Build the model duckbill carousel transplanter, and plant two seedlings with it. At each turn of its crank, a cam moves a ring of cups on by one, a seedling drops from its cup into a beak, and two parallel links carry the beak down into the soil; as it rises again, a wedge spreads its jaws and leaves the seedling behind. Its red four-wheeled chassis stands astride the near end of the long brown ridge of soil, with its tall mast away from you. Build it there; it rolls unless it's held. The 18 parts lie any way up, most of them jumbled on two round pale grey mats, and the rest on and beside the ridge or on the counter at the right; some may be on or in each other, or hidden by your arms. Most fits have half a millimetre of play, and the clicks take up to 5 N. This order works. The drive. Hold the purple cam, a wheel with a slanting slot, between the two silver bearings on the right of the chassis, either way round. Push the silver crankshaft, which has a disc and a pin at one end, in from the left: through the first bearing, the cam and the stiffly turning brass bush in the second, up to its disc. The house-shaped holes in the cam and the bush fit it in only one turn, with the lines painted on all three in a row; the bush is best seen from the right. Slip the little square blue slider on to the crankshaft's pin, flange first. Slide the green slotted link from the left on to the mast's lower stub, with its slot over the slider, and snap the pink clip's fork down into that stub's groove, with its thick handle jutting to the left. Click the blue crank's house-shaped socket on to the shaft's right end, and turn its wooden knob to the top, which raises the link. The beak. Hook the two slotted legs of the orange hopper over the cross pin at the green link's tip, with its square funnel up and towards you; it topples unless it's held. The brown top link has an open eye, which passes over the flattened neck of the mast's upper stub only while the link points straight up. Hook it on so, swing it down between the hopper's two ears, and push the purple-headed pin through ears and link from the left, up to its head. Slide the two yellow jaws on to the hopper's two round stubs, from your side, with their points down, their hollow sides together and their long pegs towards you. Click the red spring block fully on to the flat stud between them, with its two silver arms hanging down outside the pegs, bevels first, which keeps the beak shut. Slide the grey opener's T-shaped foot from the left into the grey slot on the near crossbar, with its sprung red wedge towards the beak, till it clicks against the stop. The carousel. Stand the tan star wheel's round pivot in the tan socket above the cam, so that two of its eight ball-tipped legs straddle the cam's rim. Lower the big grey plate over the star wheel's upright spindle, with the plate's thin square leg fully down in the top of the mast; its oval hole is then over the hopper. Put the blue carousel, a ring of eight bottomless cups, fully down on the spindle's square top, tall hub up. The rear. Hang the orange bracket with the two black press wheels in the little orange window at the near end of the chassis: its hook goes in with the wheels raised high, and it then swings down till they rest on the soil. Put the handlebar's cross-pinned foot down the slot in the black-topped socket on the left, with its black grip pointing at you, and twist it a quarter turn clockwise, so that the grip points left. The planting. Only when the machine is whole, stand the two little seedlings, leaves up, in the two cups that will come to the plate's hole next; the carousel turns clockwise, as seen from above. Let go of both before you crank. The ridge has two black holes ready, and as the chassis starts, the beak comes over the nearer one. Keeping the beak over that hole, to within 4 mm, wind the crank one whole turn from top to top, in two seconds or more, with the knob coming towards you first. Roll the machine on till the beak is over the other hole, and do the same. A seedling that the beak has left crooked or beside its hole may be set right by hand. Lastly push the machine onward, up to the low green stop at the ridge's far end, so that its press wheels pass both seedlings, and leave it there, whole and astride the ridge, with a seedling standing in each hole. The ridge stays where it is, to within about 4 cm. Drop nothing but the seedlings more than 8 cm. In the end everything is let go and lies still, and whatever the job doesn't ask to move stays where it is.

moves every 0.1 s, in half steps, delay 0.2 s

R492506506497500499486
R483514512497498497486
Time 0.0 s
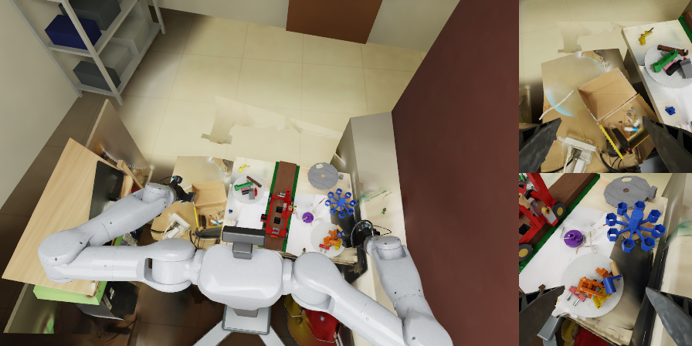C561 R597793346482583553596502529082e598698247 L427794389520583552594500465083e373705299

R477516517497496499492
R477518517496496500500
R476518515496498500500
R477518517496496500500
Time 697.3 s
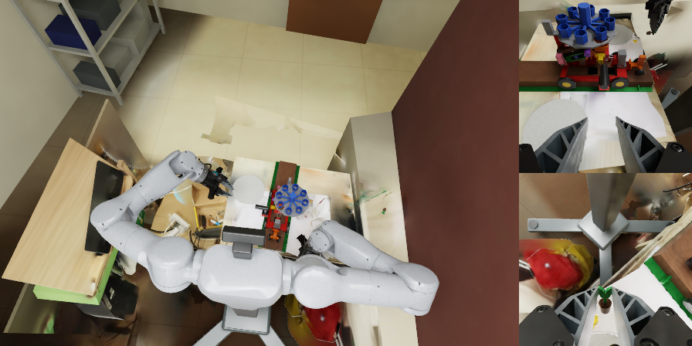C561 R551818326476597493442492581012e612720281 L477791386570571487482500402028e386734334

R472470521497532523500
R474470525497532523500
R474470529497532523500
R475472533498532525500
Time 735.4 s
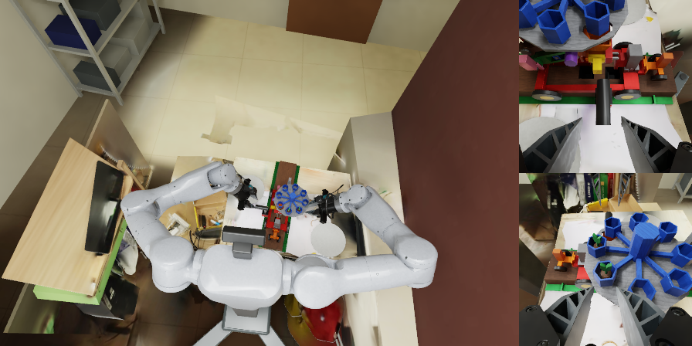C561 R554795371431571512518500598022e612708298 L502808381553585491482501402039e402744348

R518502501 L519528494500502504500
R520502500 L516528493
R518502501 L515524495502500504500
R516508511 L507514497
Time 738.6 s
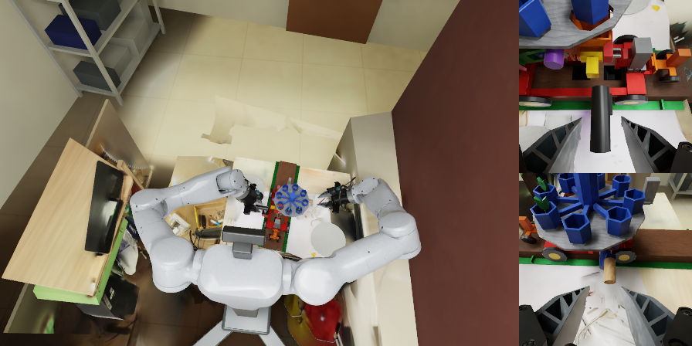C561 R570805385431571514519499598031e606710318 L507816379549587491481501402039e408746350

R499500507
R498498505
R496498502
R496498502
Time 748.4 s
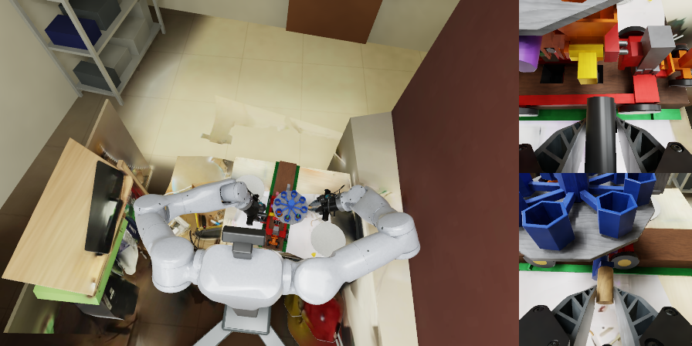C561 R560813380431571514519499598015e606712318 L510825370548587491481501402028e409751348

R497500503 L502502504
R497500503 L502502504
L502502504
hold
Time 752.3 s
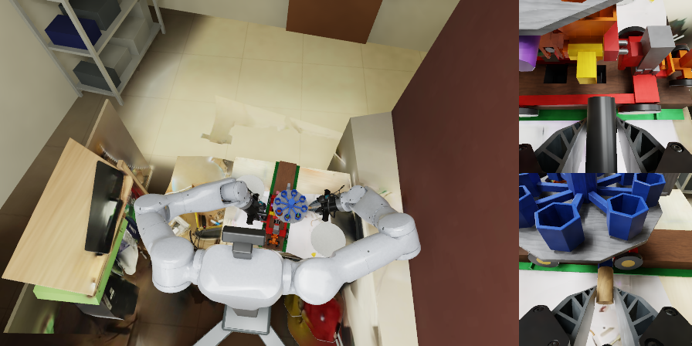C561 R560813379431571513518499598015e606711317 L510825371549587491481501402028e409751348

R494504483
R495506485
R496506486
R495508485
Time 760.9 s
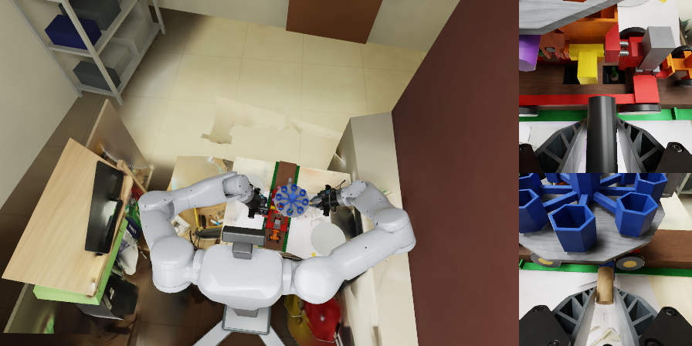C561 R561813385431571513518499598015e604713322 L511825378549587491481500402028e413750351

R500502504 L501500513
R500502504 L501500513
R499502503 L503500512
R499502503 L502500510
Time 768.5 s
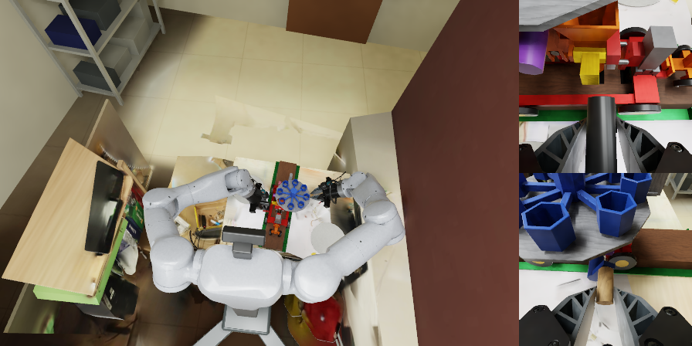C561 R563813395431571513518499598015e599716329 L513825384549587491481500402028e416750353

R497500488
R498500490
R498500490
R498500490
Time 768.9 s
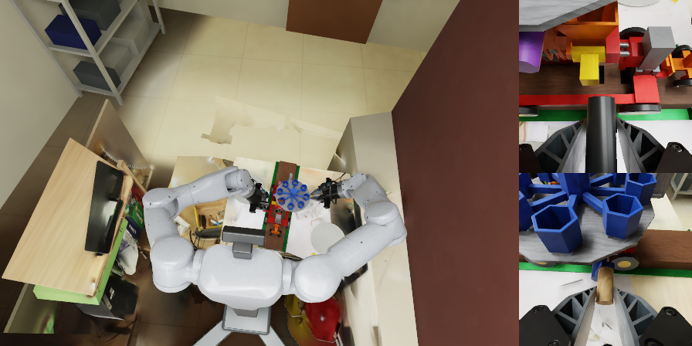C561 R563813394431571513517499598015e600716328 L513825384549587491481500402028e416750353

R497502488
R498502490
R498502490
R498502490
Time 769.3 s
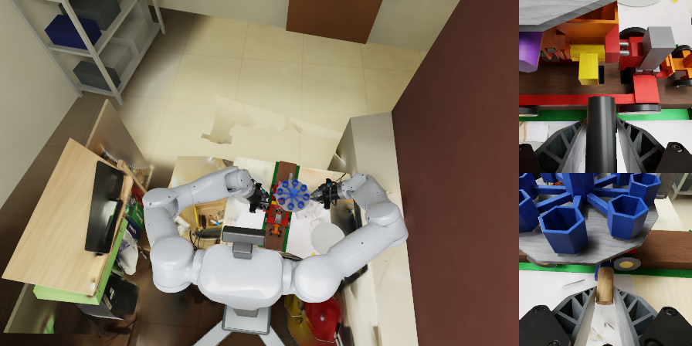C561 R563813393431571513517499598015e600715327 L513825384549587491481500402028e416750353

R497502488
R497504488
R498504490
R497502493
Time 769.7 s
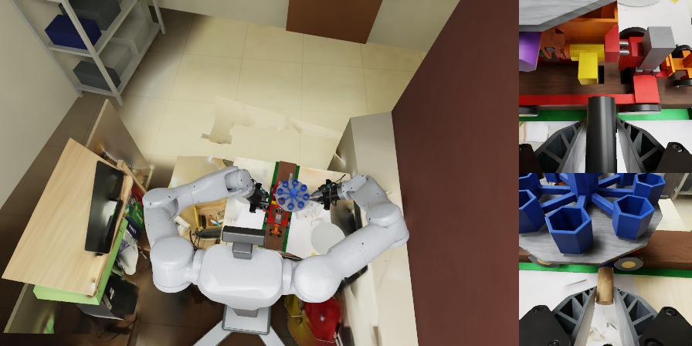C561 R563813392431571513517499598015e601715327 L513825384549587491481500402028e416750353

R498502495
R498502495
R498502496
R498502496
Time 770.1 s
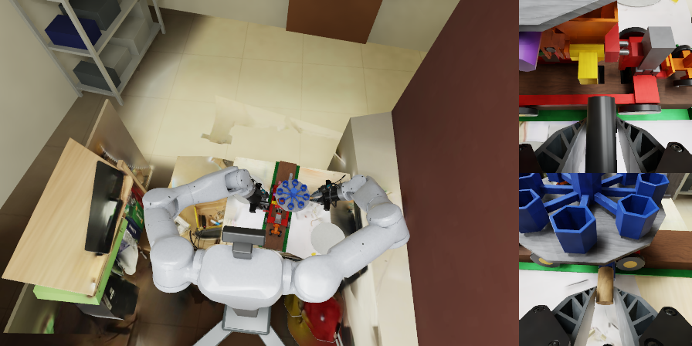C561 R563813391431571513517499598015e601715326 L513825384549587491481500402028e416750353

R498502496
R498502496
R498502496
R498502496500498500514
R498502496500498500513
R499502498500500500509
hold
R503500501
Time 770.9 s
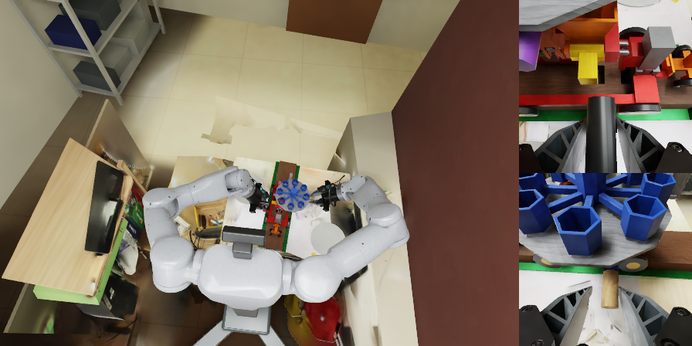C561 R562813390430571512516499599026e601715327 L513825384549587491481500402028e416750353

R503500501
R503498501
hold
R509490500
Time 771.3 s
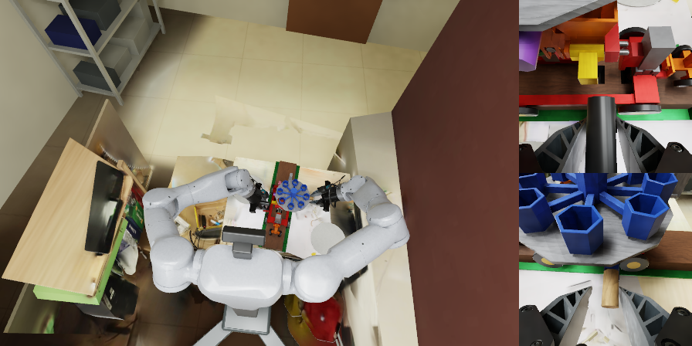C561 R562813390431571512517499599026e601715326 L513825384549587491481500402028e416750353

R516480497
R518476496
R518476496
R520478495
R522478495
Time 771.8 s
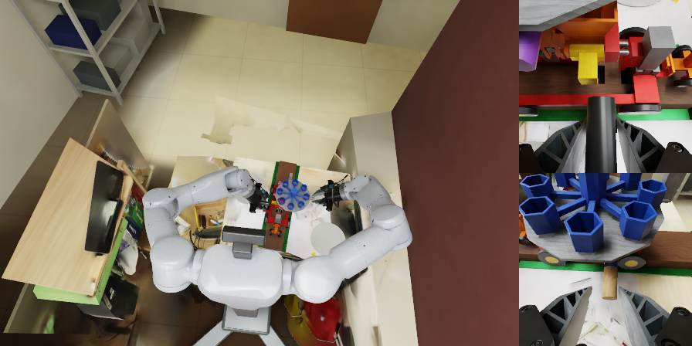C561 R565810390431571513517499599026e602713324 L513825384549587491481500402028e416750353

R523478496
R521476497
R513484499
R514484496
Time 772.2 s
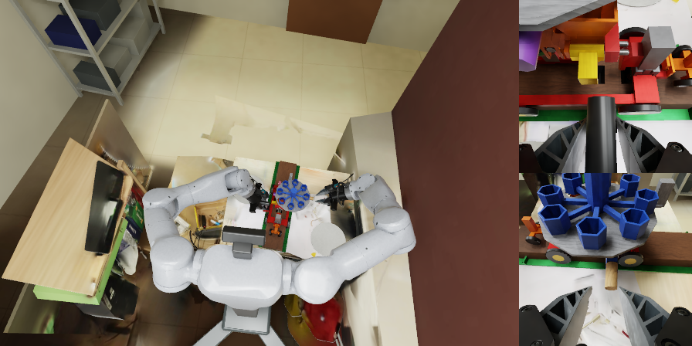C561 R569806388430571512517499599026e604712321 L513825384549587491481500402028e416750353

R516482491
R517478490
R516476491
R516474491
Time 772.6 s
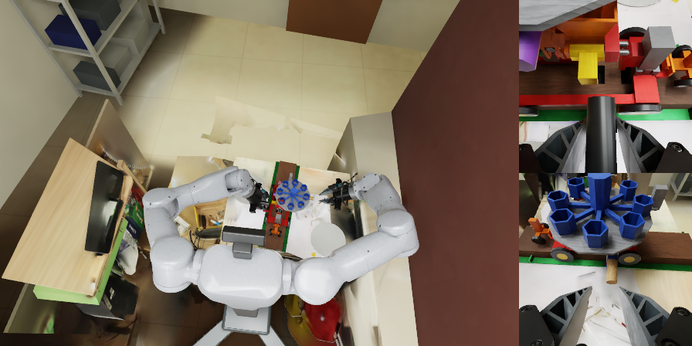C561 R572802387431571512517499599026e605710319 L513825384549587491481500402028e416750353

R517476490
R512484492
R510484493 L501500506
R513480490 L503500512
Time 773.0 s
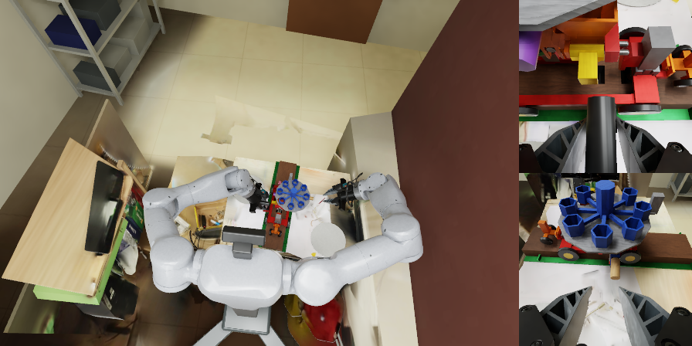C561 R575798385431571513517499599026e607709315 L513825384549587491481500402028e416750353

R517476490 L502500514
R517476490 L501500513
R516476491 L501500513
R516476491 L501500513
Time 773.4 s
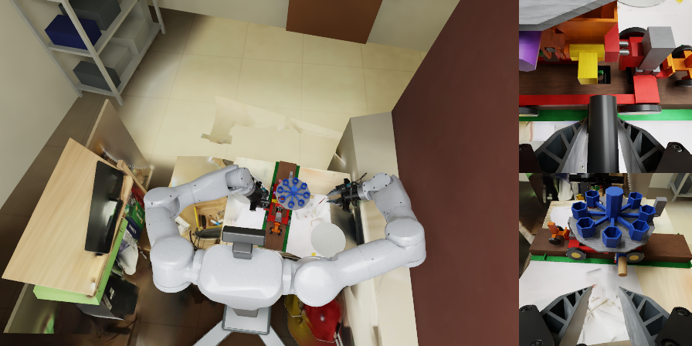C561 R577794383431571512517499599026e608708311 L513825387549587491481501402028e417749354

R511482495 L501500508
R504492498 L502500514
L504500523
L505500526
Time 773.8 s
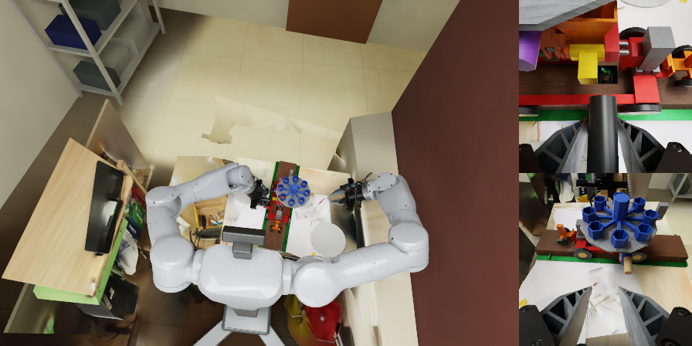C561 R580791382431571513517499599026e609707308 L514825389549587491481501402028e419749355

L505500526
L506500528
L506500528
L505500526
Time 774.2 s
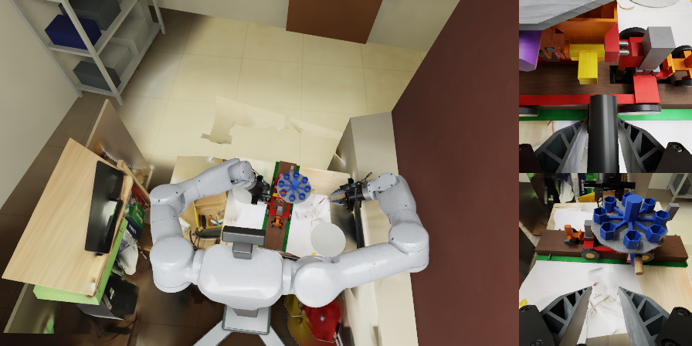C561 R580791382431571513517499599026e609707308 L515825395549586491481501402028e423748357

L505500526
L505500526
L505500526
L506500528
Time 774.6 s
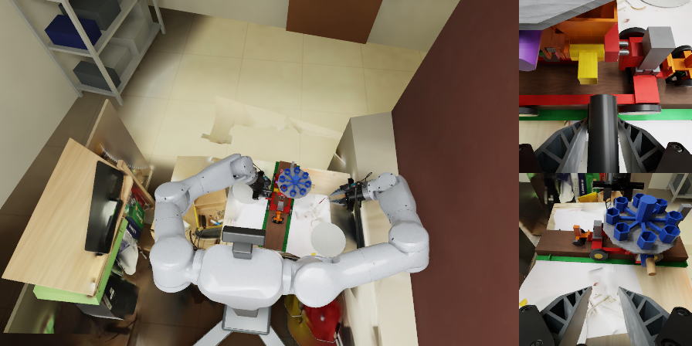C561 R580791382431571513517499599026e609707308 L516825400549586491481501402028e427747359

L506500528
L507500525
L505500522
L505500520
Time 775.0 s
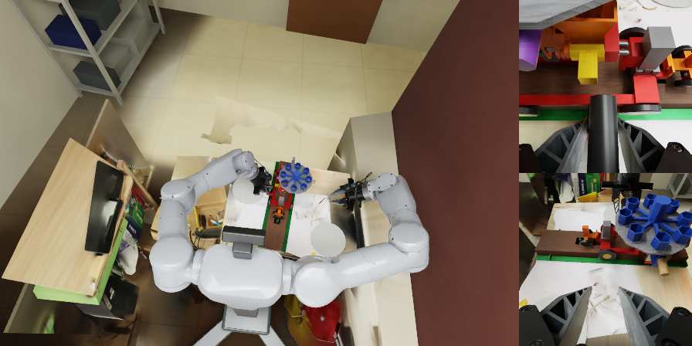C561 R580791382431571513517499599026e609707308 L517825406549586491481501402028e433746360

Re497494508 L505500515
Re497494508 L505500515
R500498504 L504500514
R499498503 L504500514
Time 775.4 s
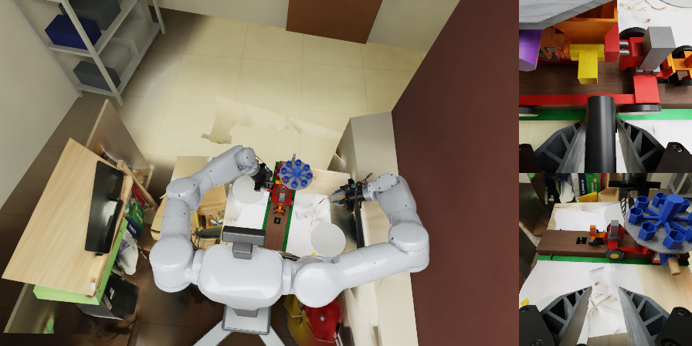C561 R580791381431571512517500599026e609707308 L518825411549587491481501402028e437746361

L503500512
L502500510
L503500507
L502500505
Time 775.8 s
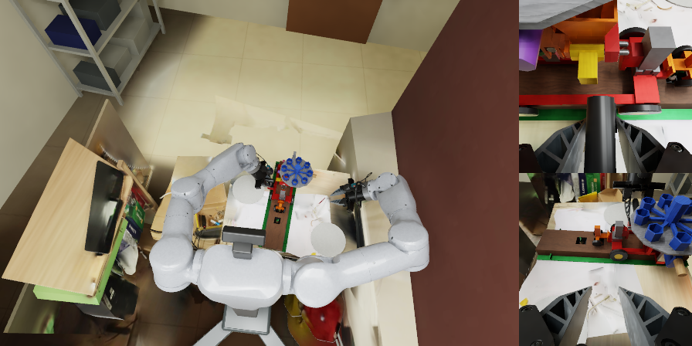C561 R580791381431571512517499599026e609706309 L518825413549587491481501402028e441745362

L502500505
L502500505
L502500504
L502500504
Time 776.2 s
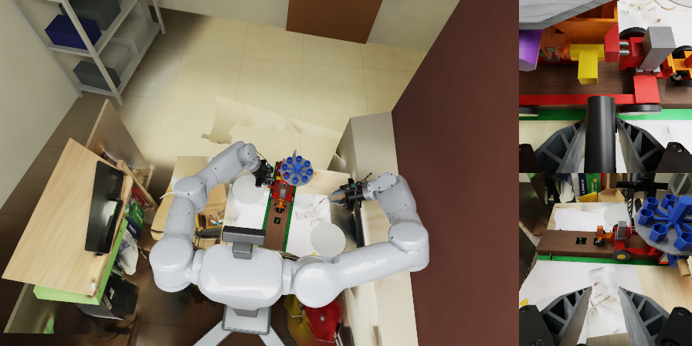C561 R580791381431571513517499599026e609706309 L519825416549587491481501402028e444744362

L502500504
L502500504
L502500504
L502500504
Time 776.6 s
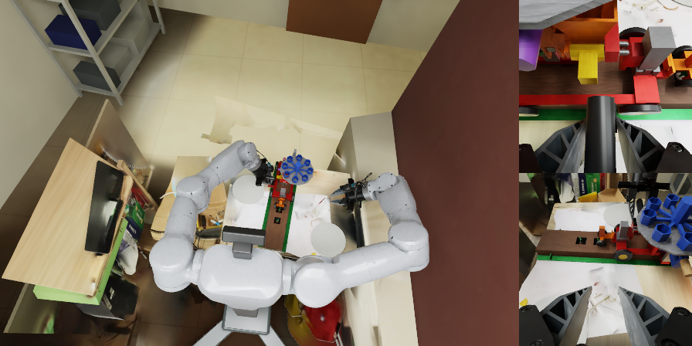C561 R580791381431571513517499599026e609706309 L519825417549587491481501402028e446744362

L501500502
L501500502
L502500504
L502500504
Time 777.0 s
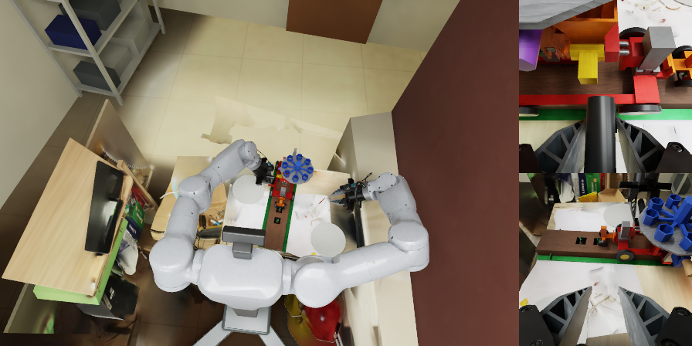C561 R580791381431571513517499599026e609706309 L519825418549587491481501402028e448744362

L502500504
L502500504
hold
hold
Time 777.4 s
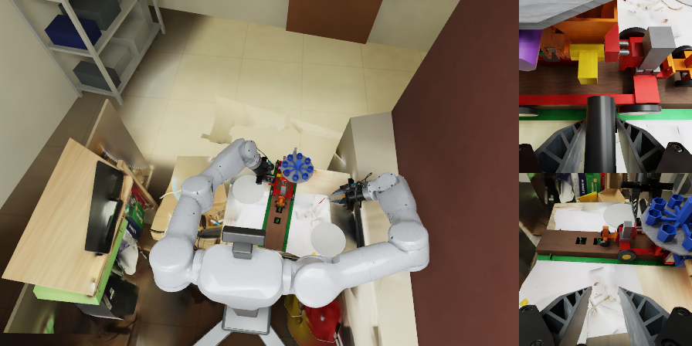C561 R580791381431571513517499599026e609706309 L519825419549587491481501402028e450743362

hold
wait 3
L500500500
L500500504
L501500506
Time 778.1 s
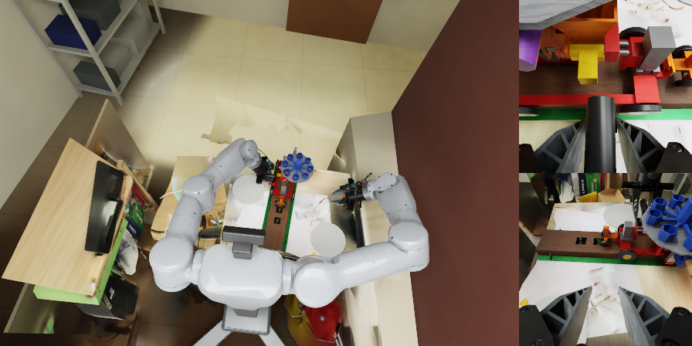C561 R580791381431571513517499599026e609706309 L519825419549587491481501402028e451743362

L501500508
L501500508
L503500507
L500500500
